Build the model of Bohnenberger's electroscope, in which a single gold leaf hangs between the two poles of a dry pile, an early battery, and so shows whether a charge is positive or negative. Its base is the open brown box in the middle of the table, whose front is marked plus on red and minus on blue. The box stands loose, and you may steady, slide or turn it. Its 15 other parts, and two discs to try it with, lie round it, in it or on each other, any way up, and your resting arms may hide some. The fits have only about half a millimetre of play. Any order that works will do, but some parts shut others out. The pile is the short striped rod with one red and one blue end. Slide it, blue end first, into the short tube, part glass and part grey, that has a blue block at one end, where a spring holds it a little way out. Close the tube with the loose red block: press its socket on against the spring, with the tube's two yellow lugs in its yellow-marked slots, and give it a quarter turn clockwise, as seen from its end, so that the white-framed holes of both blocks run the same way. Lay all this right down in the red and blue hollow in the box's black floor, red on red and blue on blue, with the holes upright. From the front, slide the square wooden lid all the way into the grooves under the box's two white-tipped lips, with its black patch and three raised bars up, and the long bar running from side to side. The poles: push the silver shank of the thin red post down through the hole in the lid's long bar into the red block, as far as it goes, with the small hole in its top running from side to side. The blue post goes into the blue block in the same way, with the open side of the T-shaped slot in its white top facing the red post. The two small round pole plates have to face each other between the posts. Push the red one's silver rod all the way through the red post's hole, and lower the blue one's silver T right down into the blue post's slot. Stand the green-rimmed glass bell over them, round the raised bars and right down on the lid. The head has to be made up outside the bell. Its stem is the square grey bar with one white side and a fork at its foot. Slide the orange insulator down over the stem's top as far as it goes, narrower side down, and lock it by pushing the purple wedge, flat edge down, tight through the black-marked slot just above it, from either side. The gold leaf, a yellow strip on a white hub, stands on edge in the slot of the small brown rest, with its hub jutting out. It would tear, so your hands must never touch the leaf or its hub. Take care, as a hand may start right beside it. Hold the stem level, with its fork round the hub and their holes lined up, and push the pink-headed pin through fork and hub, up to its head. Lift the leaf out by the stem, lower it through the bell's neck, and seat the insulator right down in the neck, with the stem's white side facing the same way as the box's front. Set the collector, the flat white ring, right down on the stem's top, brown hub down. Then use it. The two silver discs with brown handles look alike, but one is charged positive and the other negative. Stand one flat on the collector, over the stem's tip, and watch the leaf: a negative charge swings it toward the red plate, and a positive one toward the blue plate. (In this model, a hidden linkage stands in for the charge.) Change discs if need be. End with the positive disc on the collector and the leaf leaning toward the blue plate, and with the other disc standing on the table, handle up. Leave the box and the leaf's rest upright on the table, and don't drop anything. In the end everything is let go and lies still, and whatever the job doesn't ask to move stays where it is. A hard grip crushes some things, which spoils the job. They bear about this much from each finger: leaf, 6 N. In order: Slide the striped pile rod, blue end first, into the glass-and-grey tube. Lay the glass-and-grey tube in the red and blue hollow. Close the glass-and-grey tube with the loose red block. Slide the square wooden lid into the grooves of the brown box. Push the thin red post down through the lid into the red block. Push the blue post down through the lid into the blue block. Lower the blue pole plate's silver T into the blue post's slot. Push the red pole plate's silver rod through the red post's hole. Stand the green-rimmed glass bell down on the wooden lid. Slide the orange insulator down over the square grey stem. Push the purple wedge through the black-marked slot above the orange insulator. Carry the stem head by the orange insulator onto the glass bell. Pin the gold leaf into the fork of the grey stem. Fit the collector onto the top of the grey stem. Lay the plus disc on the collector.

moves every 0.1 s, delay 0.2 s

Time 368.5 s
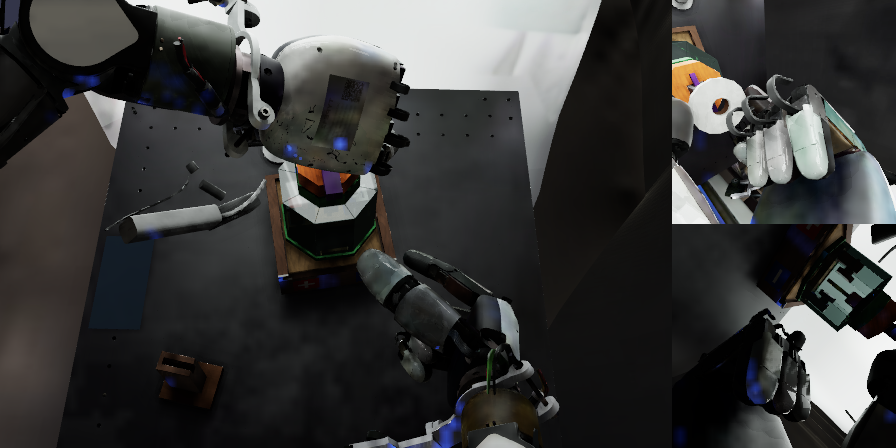C563 R512646314469474592450422461068 L498622338502598522600499496048

L499504501503500500490
L500503501
L500501499
hold
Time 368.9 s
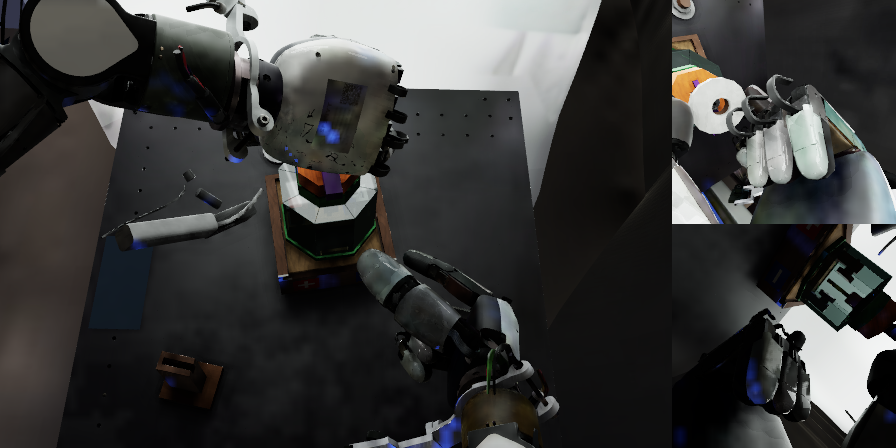C563 R512646314469474592450422461068 L498623339502597526600499497048

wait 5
L500501500
L501501499
L501502499
L500504499
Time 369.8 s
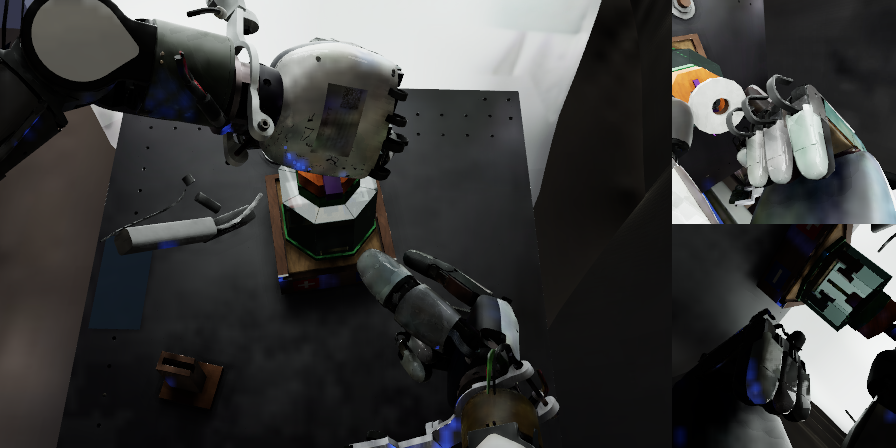C563 R512646314469474592450422461068 L498623339502597526600499496048

L499506500
L500506500
L500506500
L500506500
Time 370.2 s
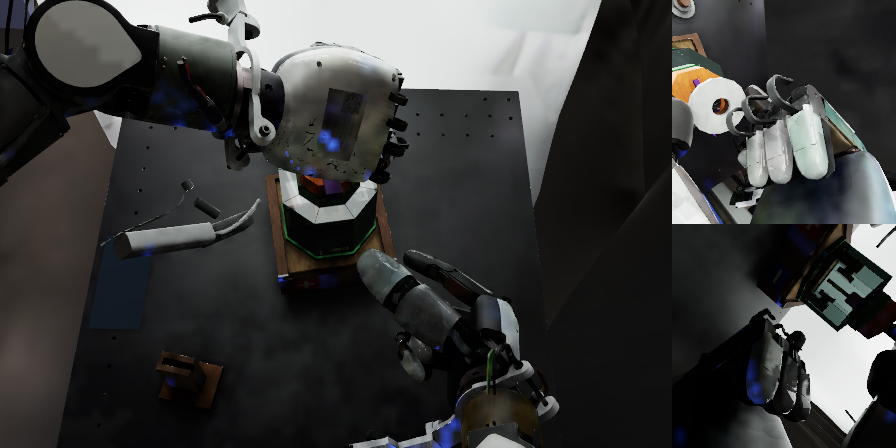C563 R512646314469474592450422461068 L498624339502597526600499496048

L500504500
L500502500
hold
hold
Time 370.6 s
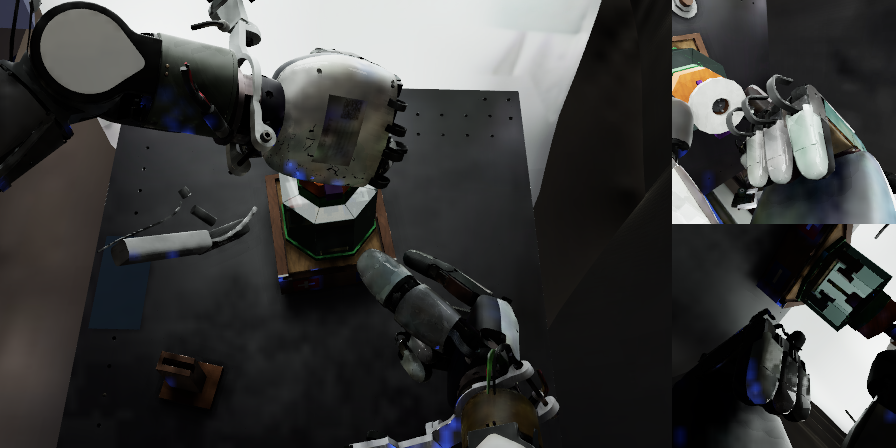C563 R512646314469474592450422461068 L498626339502597526600499497048

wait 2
L500503500
L501505499
L500507499
L500507500
L500507500
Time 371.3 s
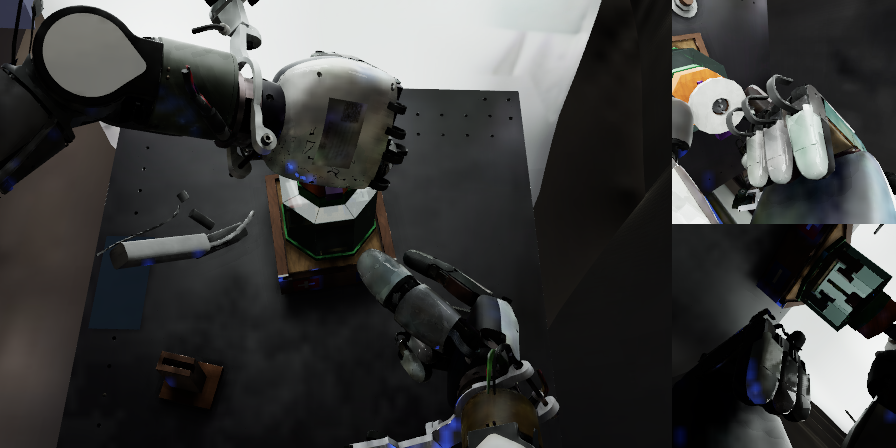C563 R512646314469474592450422461068 L498627339502597526600499497048

L500507500
L500505500
L500502500
L499502499
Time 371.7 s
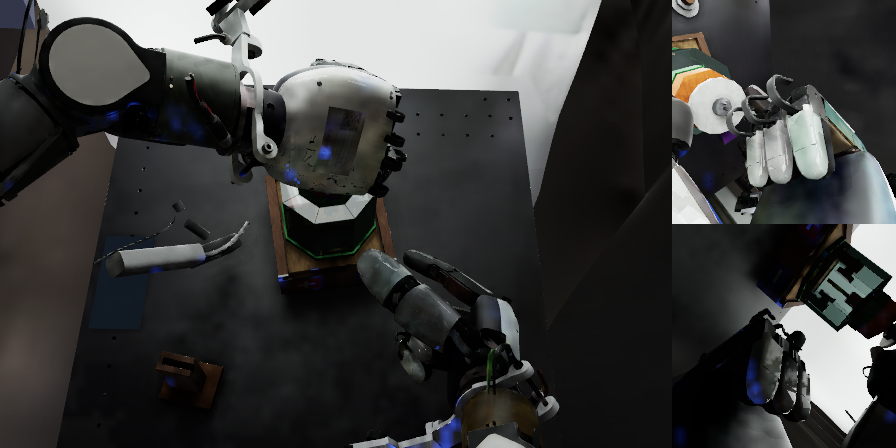C563 R512646314469474592450422461068 L498629339502596526600498496048

L500502499
L499502499
L499502500
hold
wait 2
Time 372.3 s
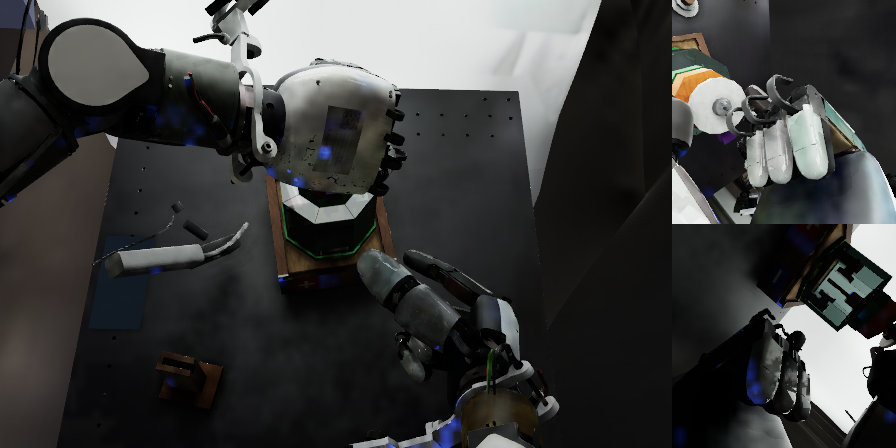C563 R512646314469474592450422461068 L498629339503597526600498497048

L500501500500500500514
L500500500
hold
L499500500500500500496
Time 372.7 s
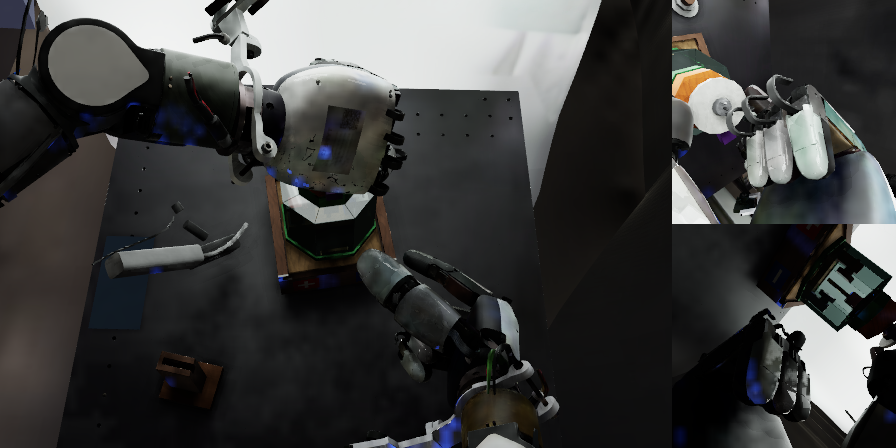C563 R512646314469474592450422461068 L498629339503597526600498497048

L500498501
L500498501
L500498500
L500498500
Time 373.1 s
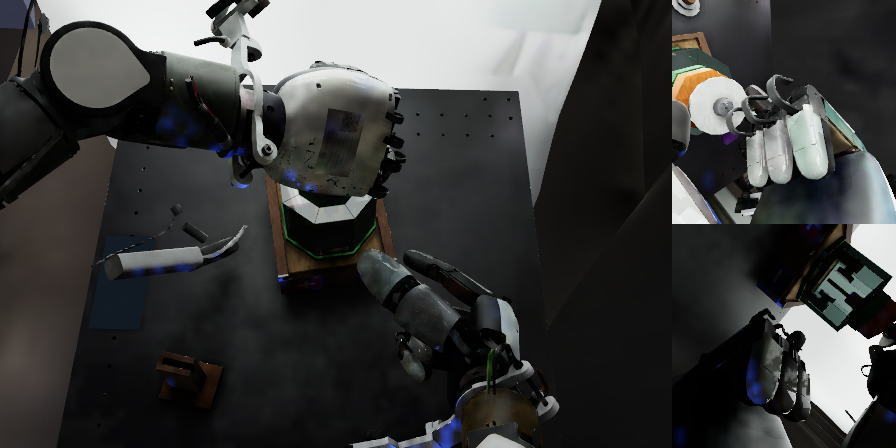C563 R512646314469474592450422461068 L498629339502597526600498497050

hold
L500499500500500500509
L501499500500500500509
L501499500500500500513
L501499500500500500512
L501499500500500500510
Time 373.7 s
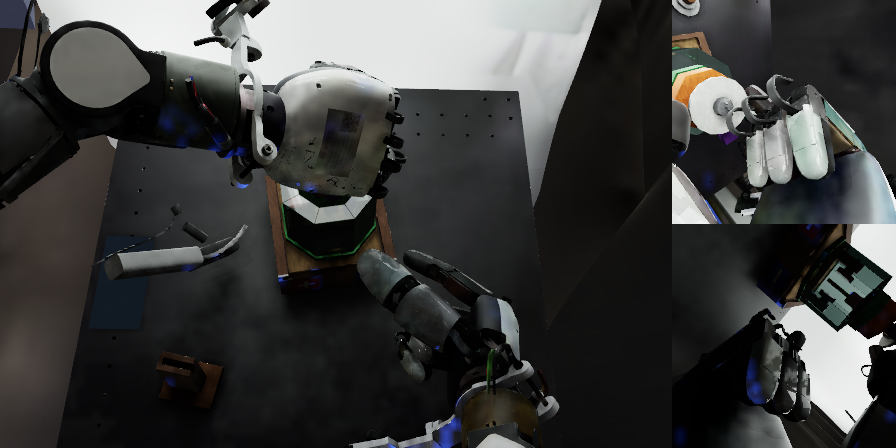C563 R512646314469474592450422461068 L498629339502597526600498497051

L501499500500500500507
L500499500500500500505
L500500500500500500505
hold
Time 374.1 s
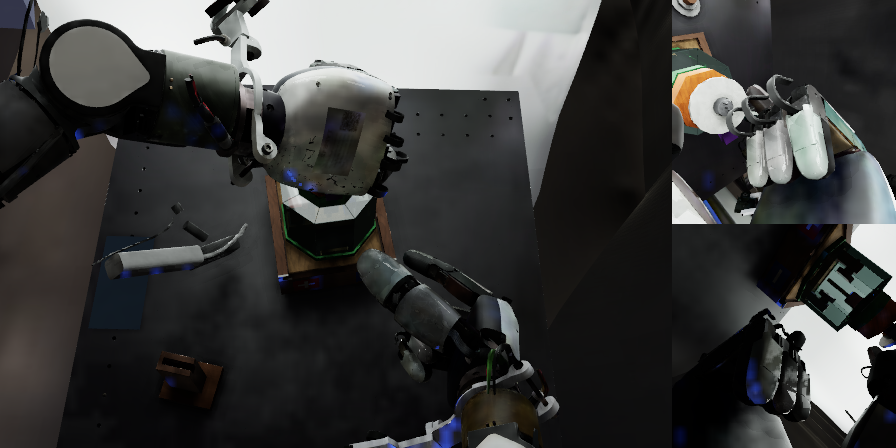C563 R512646314469474592450422461068 L498629339502597526600498497058

hold
L500496500
L500493500
L500485500
L500480500
L498477505500498497473
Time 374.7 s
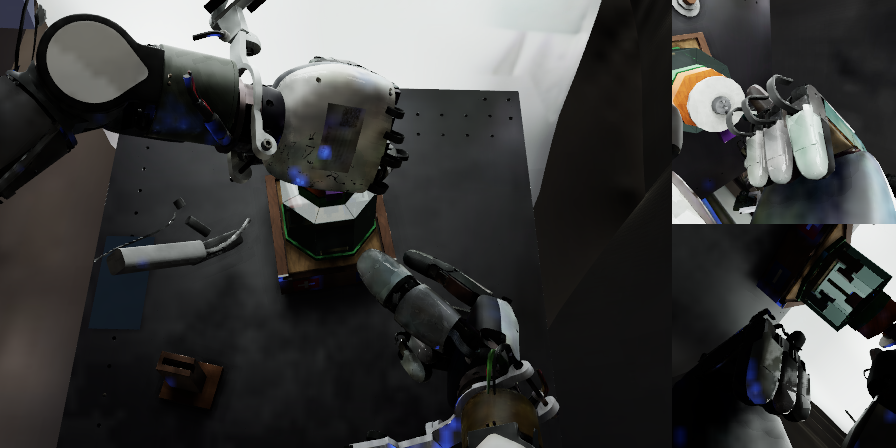C563 R512646314469474592450422461068 L498628339502597525600499497059

L496477508500495495473
L490485516497490494481
L485493522495486492494
L482504527493483492500
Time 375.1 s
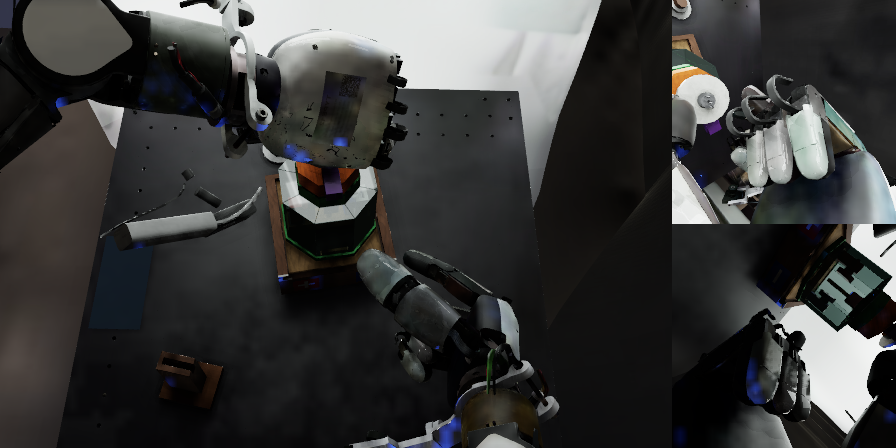C563 R512646314469474592450422461068 L498619340505597523600494502037

L482512526492482493500
L482523525491482496500
L484528524490483497500
L491520516494490498500
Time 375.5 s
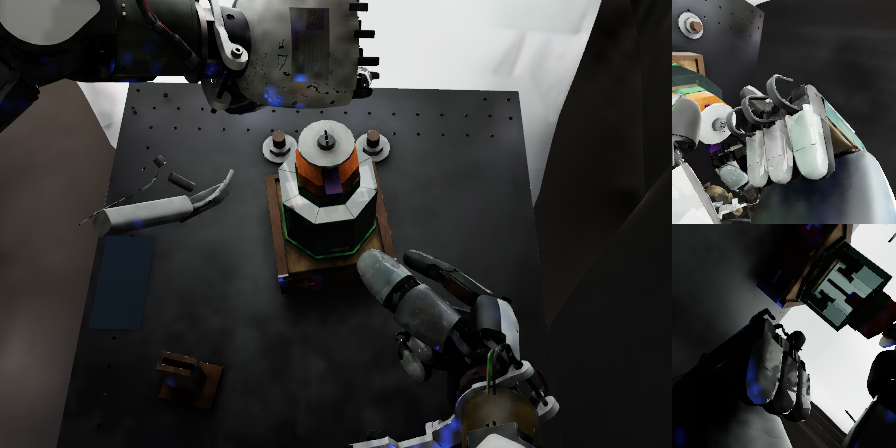C563 R512646314469474592450422461068 L492621349510598516596487523037

L492522515495491499500
L492528515493488499500
L492527514494489500500
L491529514494489501500
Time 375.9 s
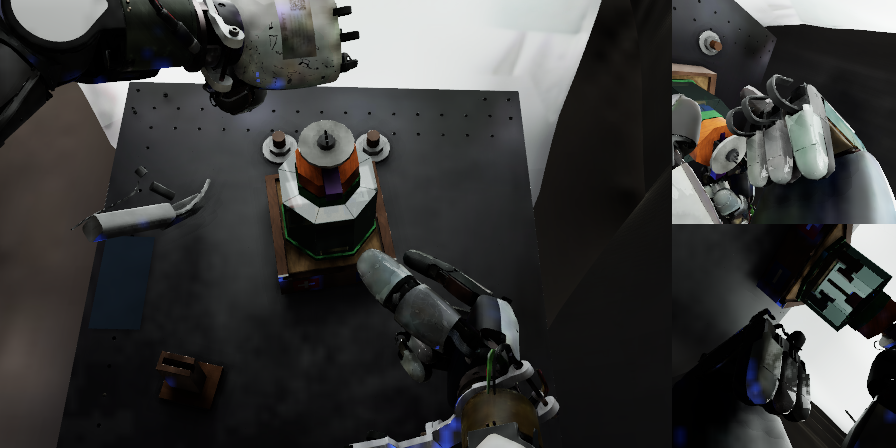C563 R512646314469474592450422461068 L488629356511599508591487540037

L492532514493489500500
L493534515494489500500
L493537513494489501500
L494536511494490502500
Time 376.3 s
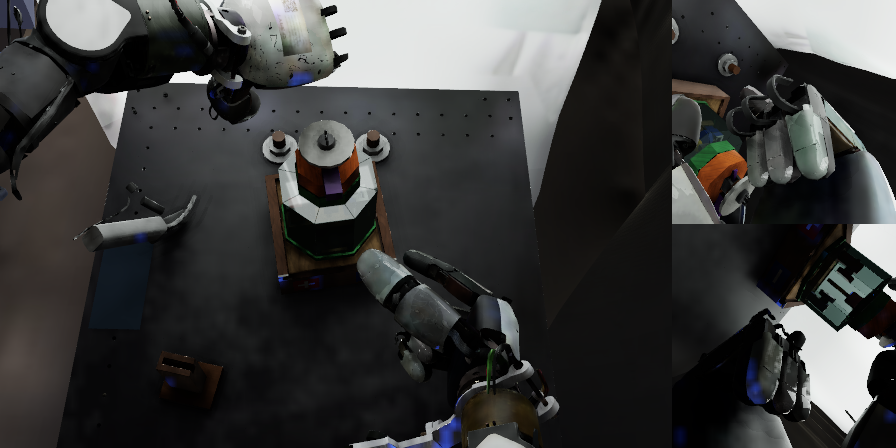C563 R512646314469474592450422461068 L485640361510599501584491554037

L496533509495491502500
L499524507497494502500
L502519504498496501500
L503517502499497500500
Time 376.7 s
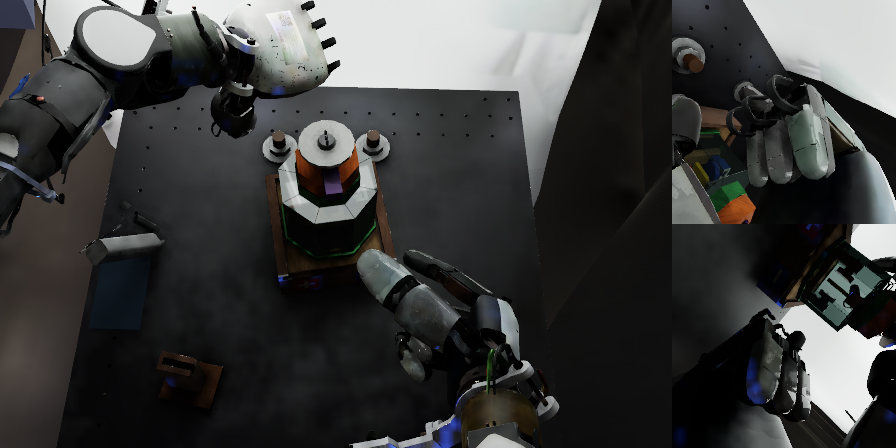C563 R512646314469474592450422461068 L482652366508600495577497564037

L502516501
L500515501499498501500
L500512501
L500510501
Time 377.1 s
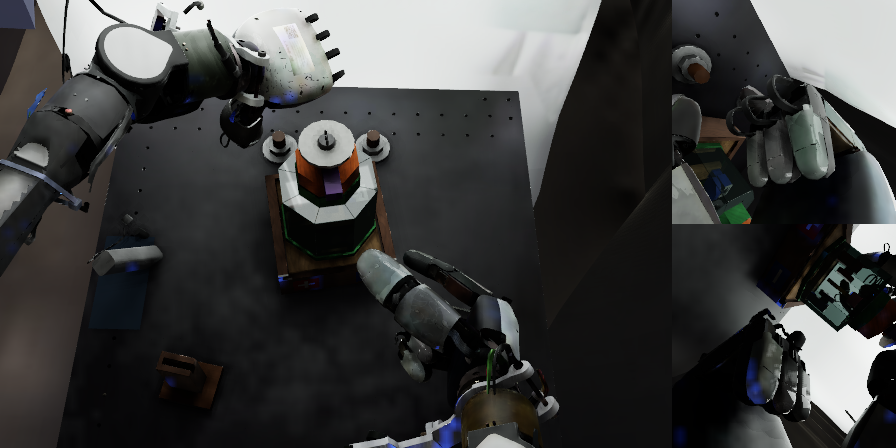C563 R512646314469474592450422461068 L483658366508599494574498567037

L501509501
L501509500
L502509500
L501507499
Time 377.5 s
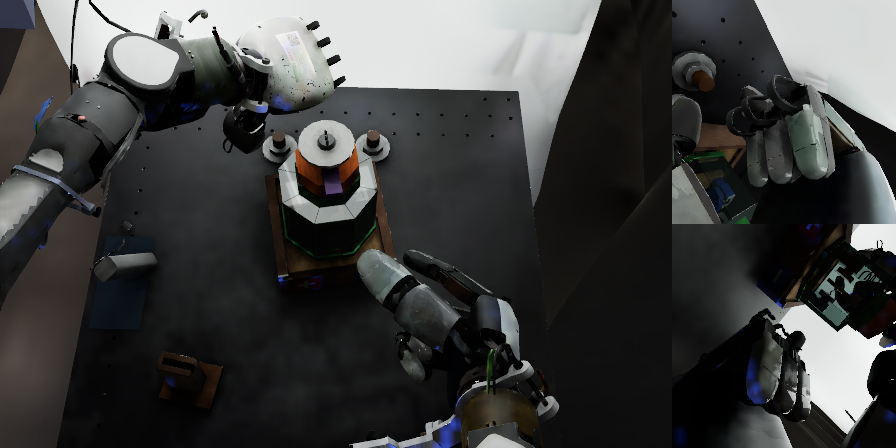C563 R512646314469474592450422461068 L483661367508599494573498568037

L501504499
L500502500
hold
hold
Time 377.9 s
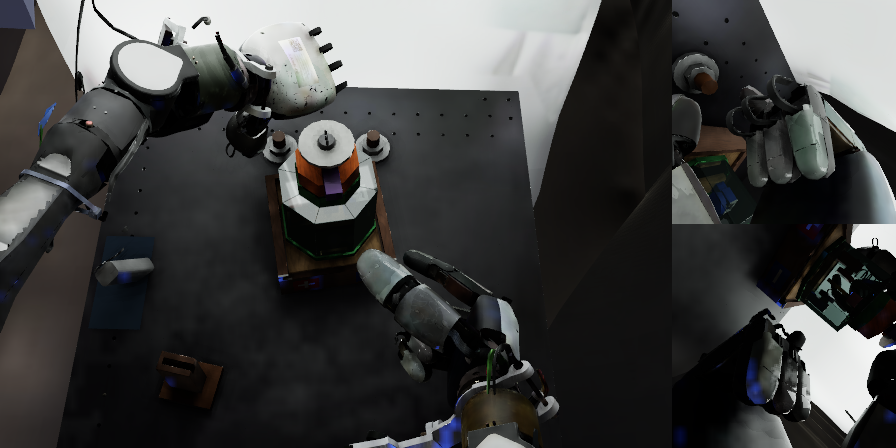C563 R512646314469474592450422461068 L484662367508599494573498568037

hold
hold
L499504500
L500507500499499500500
L500508500
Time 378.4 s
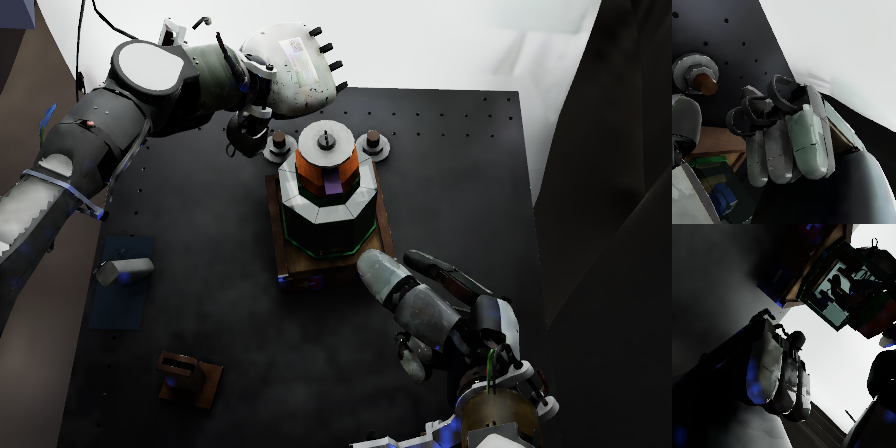C563 R512646314469474592450422461068 L484663367508599494573498568037

L500508500
L501508499499500499500
L501509499
L500508499
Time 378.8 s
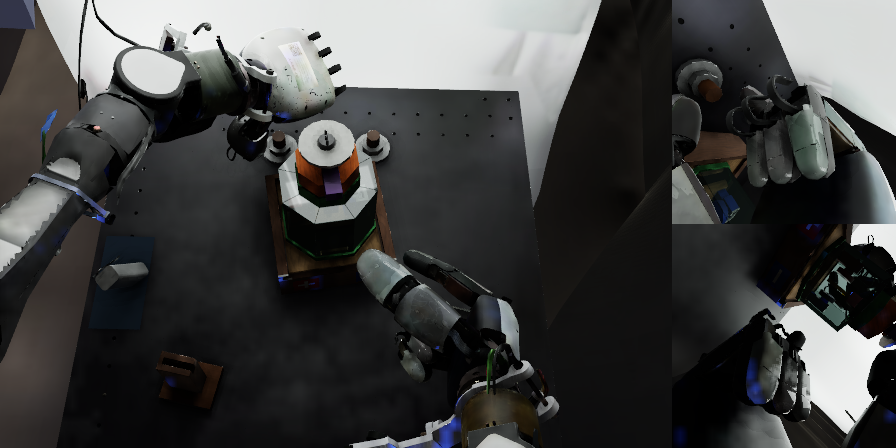C563 R512646314469474592450422461068 L483665367508599493573499569037

L500508499
L501507499
L500507500
L501504500
